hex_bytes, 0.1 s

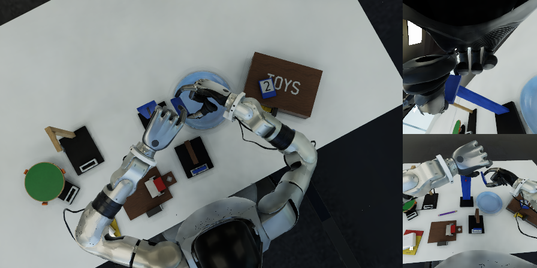R -39 1119 148, -85 26 -47, 49 3 -87, 52, tips -10 -59 139, -11 -125 136, 5 -76 88, 19 -80 86, 30 -85 75. L -64 1060 124, 19 74 65, 63 -60 50, 26, tips -2 77 134, -4 117 134, 7 79 84, 22 81 85, 36 82 77. Camera 1339, 0 100 7, 100 0 0

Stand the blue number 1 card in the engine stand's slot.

800800800800800800E998008008008008008008008008008008008008008008007CF7E780A81980A844A42800800800800800800800800800800800800800800800
